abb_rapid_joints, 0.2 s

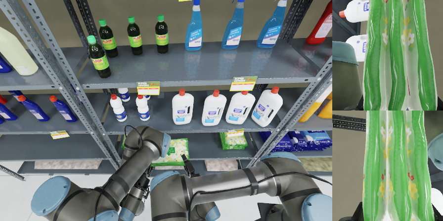R joints 12 -185 -106 143 20 -126, 309 -15 371, 84 51 20, -22 -1 98, 76. L joints -113 -199 -115 146 93 95, 297 148 371, 92 -35 19, 21 1 -98, 77. Camera -112 -3 1227, 67 10 -74, 9 -99 -5
T_ROB_R: MoveAbsJ [11.9,-185.0,-105.7,142.5,20.3,-125.9], vmax, fine, tool0;
T_ROB_R: g_MoveTo 76.5;
T_ROB_L: MoveAbsJ [-112.6,-198.6,-114.8,145.8,93.1,95.2], vmax, fine, tool0;
T_ROB_L: g_MoveTo 76.5;

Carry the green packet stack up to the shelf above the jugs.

T_ROB_R: MoveAbsJ [12.2,-176.8,-114.6,145.4,20.5,-128.9], vmax, fine, tool0;
T_ROB_R: g_MoveTo 36.8;
T_ROB_L: MoveAbsJ [-115.3,-190.6,-123.0,147.6,95.6,96.2], vmax, fine, tool0;
T_ROB_L: g_MoveTo 36.8;
